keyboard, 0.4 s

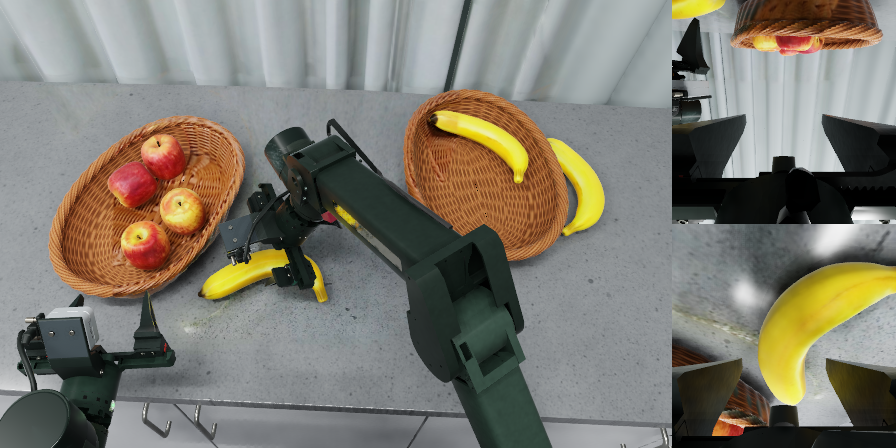R -107 697 387, -50 86 -9, 37 11 -92, 72. L -268 585 266, -4 11 99, -100 3 -4, 79. Camera 737, 0 84 55, 100 0 0

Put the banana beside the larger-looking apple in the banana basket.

R> a5 f14 s1 x40 L> z2
